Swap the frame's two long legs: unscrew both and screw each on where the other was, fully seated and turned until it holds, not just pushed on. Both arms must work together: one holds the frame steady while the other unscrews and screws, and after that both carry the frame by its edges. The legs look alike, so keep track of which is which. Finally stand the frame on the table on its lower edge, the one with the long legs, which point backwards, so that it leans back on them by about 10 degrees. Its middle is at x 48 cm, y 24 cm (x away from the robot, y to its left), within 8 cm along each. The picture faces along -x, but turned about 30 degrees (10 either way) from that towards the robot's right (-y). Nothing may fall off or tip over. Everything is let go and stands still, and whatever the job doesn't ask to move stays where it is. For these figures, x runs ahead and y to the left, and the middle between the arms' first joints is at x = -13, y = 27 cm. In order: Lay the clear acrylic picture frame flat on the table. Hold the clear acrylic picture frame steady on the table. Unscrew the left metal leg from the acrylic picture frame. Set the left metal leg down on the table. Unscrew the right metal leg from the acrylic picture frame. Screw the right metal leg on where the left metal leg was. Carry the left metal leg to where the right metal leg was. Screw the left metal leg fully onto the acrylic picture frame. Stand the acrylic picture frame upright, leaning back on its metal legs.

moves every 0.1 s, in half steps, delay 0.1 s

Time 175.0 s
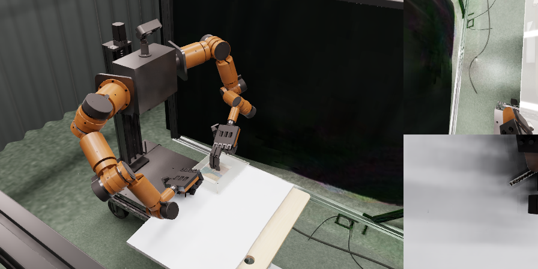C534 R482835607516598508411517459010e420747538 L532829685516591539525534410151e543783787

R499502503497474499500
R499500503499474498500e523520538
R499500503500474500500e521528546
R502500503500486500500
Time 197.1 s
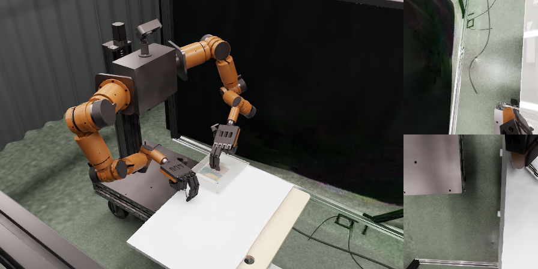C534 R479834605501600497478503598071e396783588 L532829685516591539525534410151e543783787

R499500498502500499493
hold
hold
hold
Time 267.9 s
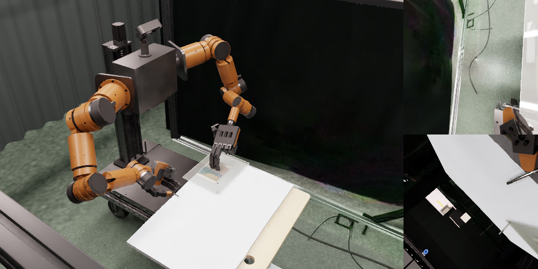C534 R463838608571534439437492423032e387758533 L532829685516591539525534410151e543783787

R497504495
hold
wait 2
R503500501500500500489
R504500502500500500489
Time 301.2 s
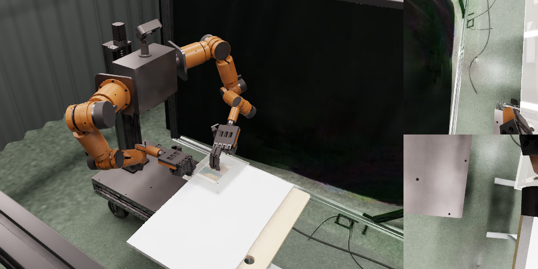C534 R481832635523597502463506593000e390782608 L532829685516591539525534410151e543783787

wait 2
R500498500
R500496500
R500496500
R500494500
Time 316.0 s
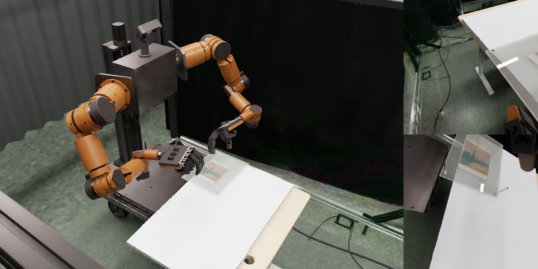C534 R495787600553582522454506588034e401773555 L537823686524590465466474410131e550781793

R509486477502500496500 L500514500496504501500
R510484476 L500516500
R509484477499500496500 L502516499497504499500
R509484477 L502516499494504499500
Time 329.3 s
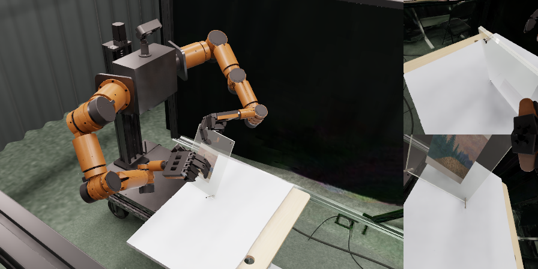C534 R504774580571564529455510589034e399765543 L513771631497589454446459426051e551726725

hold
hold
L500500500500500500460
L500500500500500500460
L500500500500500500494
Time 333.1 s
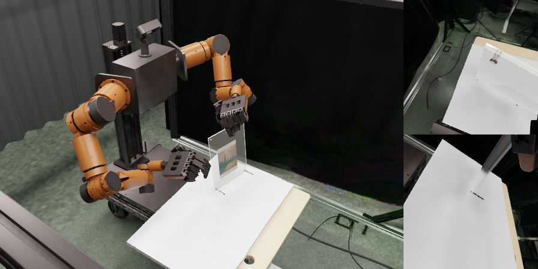C534 R504774580571564529455510589034e399765543 L538755624516598489542483411000e526763740

L522498493504484502500e518494498
L515498494503488501500e532500505
L517500496503492501500
L515498494504490502500
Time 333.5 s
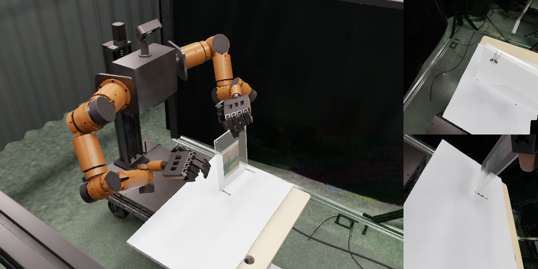C534 R504774580571564529455510589034e399765543 L542755622515599494552487416000e528762740

L514500495503490501500
L511498495501490502500e532498505
L509500496502492503500e542496505
L515500497503494498500
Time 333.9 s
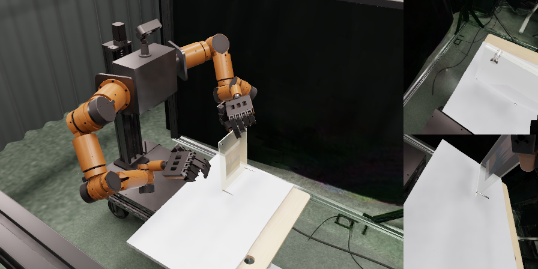C534 R504774580571564529455510589034e399765543 L545755621513599497559490420000e531761739

L508500497
L506500498500496500500e529496504
L508500497501494502500e536494507
L511500498
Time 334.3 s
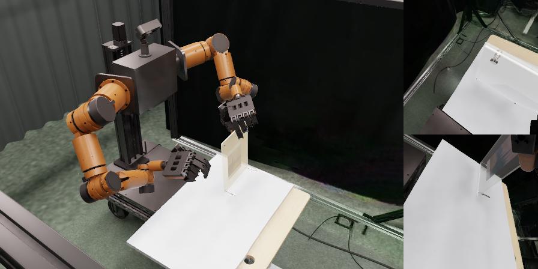C534 R504774580571564529455510589034e399765543 L547755621512599499562491422000e534760739

L508500497500496500500
L506500498
L504500499501496502500e526492502
L506500498e533490502
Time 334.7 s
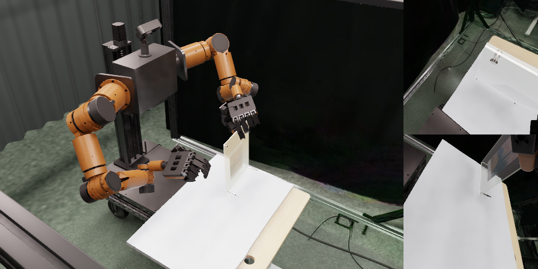C534 R504774580571564529455510589034e399765543 L548755620511599499564492424000e536759739

L508498497501498497500
L503500498502496499500
L503500498
L503498498501498502500e518492502
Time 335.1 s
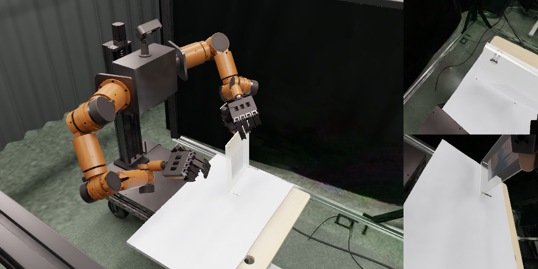C534 R504774580571564529455510589034e399765543 L549755620512599501566493425000e539758739

L504500499e518494502
L507500500502498499500
L504500499500496500500
L503498498
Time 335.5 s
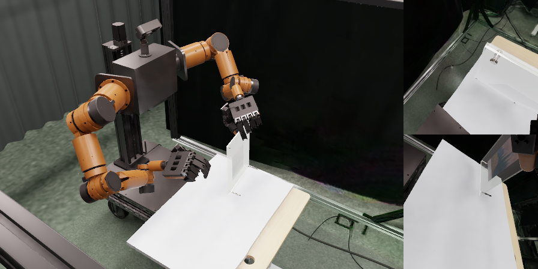C534 R504774580571564529455510589034e399765543 L551755620511599502568494427000e541757739

L503500498501498502500
L503500498
hold
hold
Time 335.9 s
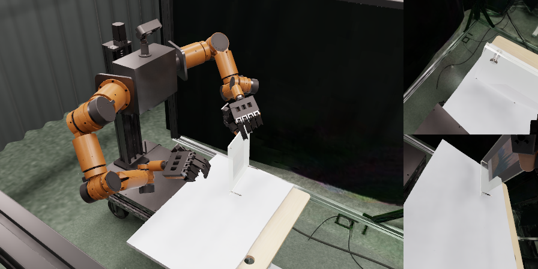C534 R504774580571564529455510589034e399765543 L551755619511599502569495428000e540756738

hold
hold
R512500499499498498532
R523502499499496496532
R526502499499496496509
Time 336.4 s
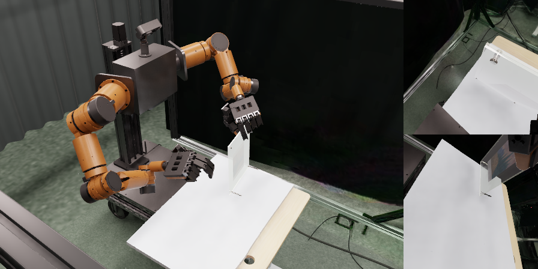C534 R506774579572563530454510588061e400765543 L551755619510599502569494428000e540756738

R526502499499496496500
R526502499499496496500
R527502501499496496500
R527500504498494494500
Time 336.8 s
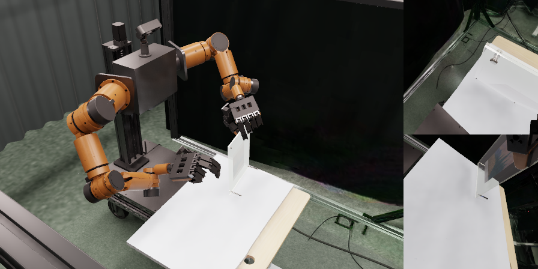C534 R512774579573560532452512587066e403764544 L551755619510599502569494428000e540756738

R526500506498494494500
R526500506499496496500
R527502504499496496500
R524500508498494494500
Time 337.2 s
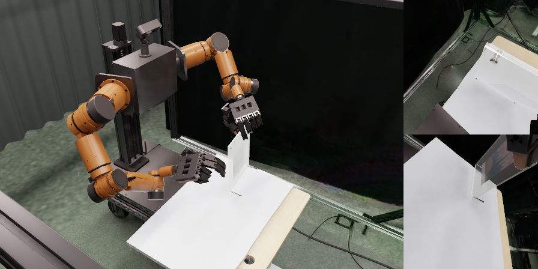C534 R518774581574557535449515585066e406764546 L551755619510599502569494428000e540756738

R524500510498494494500
R525500512498494494500
R525500512498494494500
R524500510498494494500
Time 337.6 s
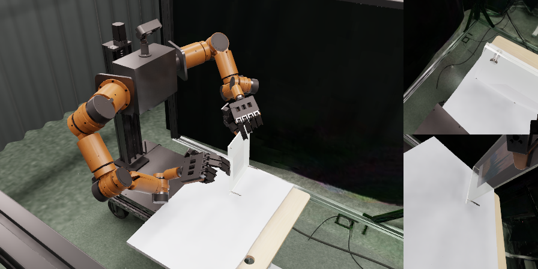C534 R523774583575554538445518582066e410764549 L551755619510599502569494428000e540756738

R522500514499494496500
R520498518499496496500
R520498518499496496500
R520500518
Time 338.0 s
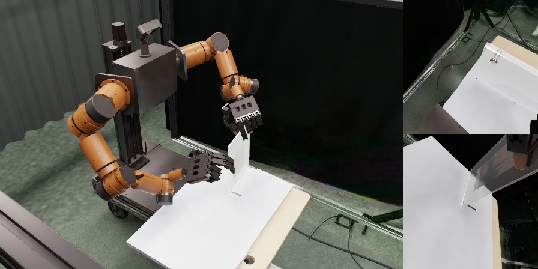C534 R528774586575551541443520579066e414765552 L551755619510599502569494428000e540756738

R517498515499496498500
R511498512
R508500512
R509498513
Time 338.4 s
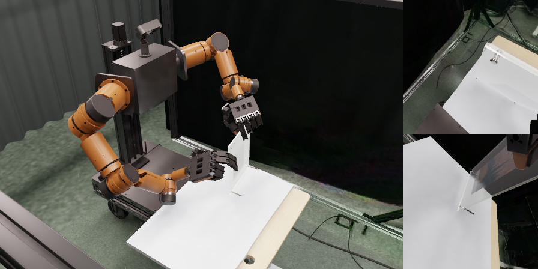C534 R531774589575551542441522578066e417765555 L551755619510599502569494428000e540756738

R509498513
R509500513
R508500512
R507498510
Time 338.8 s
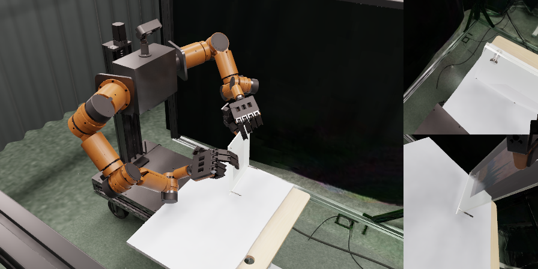C534 R533774592575551542441521578066e418765557 L551755619510599502569494428000e540756738

R506498508
R504500509
R504500509
R504498507
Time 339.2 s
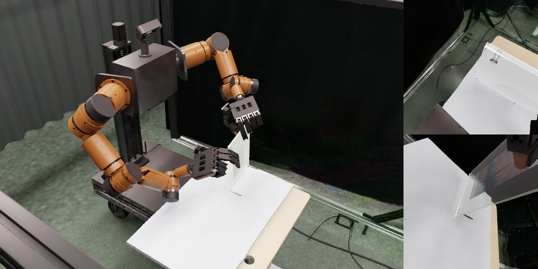C534 R534773594575551542441521578066e420765559 L551755619510599502569494428000e540756738

R504500507
R503500505
R502500503
R503500501499500498475
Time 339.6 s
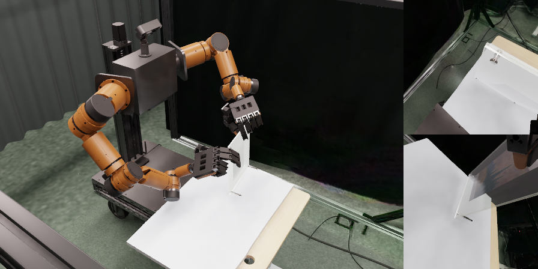C534 R535773595575551542441522578066e420765560 L551755619510599502569494428000e540756738

R504500499499500498475
R504500499500500500481
R503500498500500500480
R503500498
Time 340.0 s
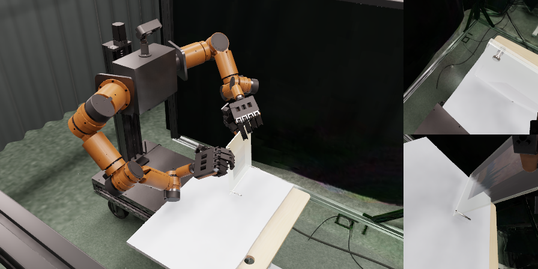C534 R536773595575550542442522578021e421765561 L551755619510599502569495428000e540756738

R503500498
R503500498500500500490
R503500498500500500491
R504500499
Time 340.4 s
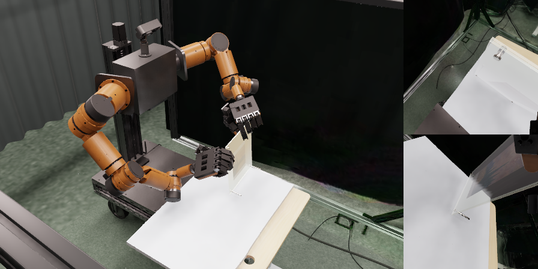C534 R536773594575550542442522578011e421765561 L551755619510599502569494428000e540756738

R506500498
R503500498500500500490
R502500499500500500490
hold
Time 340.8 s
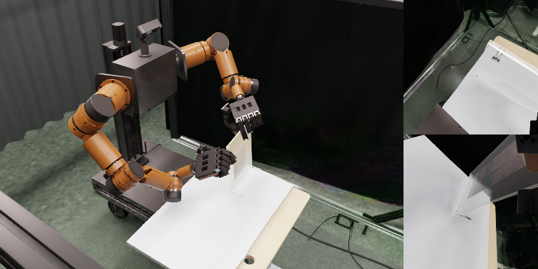C534 R537773594575550542442522578001e421765561 L551755619511599502569494428000e540756738

hold
hold
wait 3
R510500493501494504500 L505504497501494504500
R518502488500488507500 L513508494500490507500
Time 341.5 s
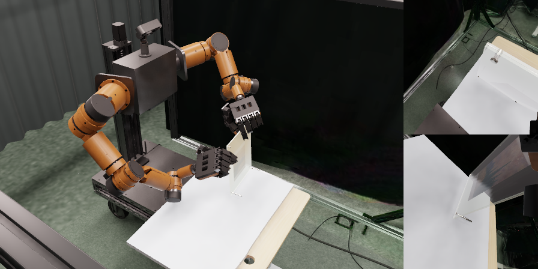C534 R538774593575551543441522578000e421764560 L552755619510599502570495428000e540756738

R515502487501490504500 L508506494499494506500
R517502486502490506500 L508506494500494507500
R522504485500486507500 L513508494501490509500
R517502486499490506500 L508506494502492506500
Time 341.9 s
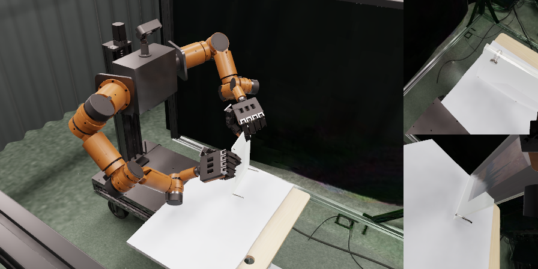C534 R542774591567554550432517572000e422761555 L554757618504600503574499433000e537756737

R517504486497490507500 L508506494500492507500
R522504485498486508500 L513506494500492507500
R518502488499490506500 L511506495501494504500
R517502489499492506500 L508506494500492507500
